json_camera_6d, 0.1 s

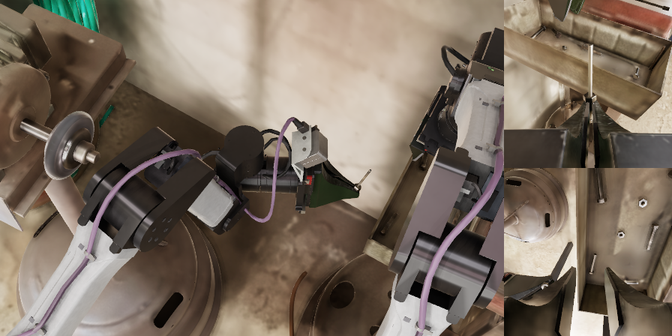R 272 -17 983, 2 15 99, 87 48 -9, 30. L 159 34 1016, 100 4 -2, -5 83 -55, 3. Camera 1907, 0 -45 -89
{"right": {"position": [0.272, -0.017, 0.983], "rotation": [0.485, -0.866, 0.126, 0.875, 0.477, -0.087], "gripper": 0.030}, "left": {"position": [0.159, 0.034, 1.016], "rotation": [0.002, -0.549, -0.836, -0.048, 0.835, -0.549], "gripper": 0.003}}

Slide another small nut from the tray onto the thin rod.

{"right": {"position": [0.299, 0.002, 1.010], "rotation": [0.601, -0.791, 0.116, 0.792, 0.571, -0.216], "gripper": 0.030}, "left": {"position": [0.159, 0.034, 1.016], "rotation": [0.001, -0.550, -0.835, -0.048, 0.834, -0.549], "gripper": 0.000}}
